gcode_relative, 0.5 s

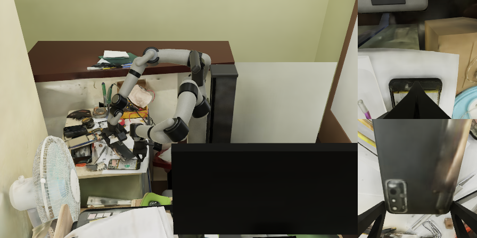R 467 17 47, 1 -1 -100, 80 60 0, 76. L 317 155 37, 0 1 -100, 3 100 1, 0. Base. Camera 146 1550 1245, -1 -83 -56, -100 2 0

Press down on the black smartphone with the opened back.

T1 G91 G1 X20.0 Y51.4 Z0.3 A0.2 B0.4 C21.3 S65.7
